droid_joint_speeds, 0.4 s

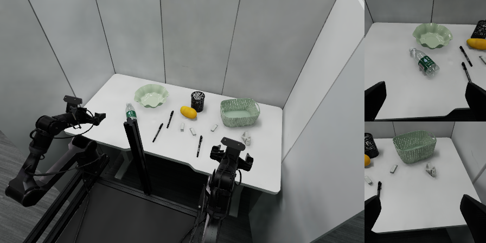R joints 2 -1 -30 -8 65 4, 101 -328 255, 87 -8 -49, -8 -100 2, 99. L joints -7 1 -30 2 63 -2, 109 298 261, 86 -7 -51, -6 -100 5, 99. Camera -412 -293 945, 64 21 -74, 32 -95 0

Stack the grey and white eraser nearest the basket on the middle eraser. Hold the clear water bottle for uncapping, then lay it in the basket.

[0.14, 0.36, -0.04, 0.02, -0.01, 0.03, 0.56, 0.12, 0.39, -0.07, -0.04, 0.00, -0.02, 0.09]
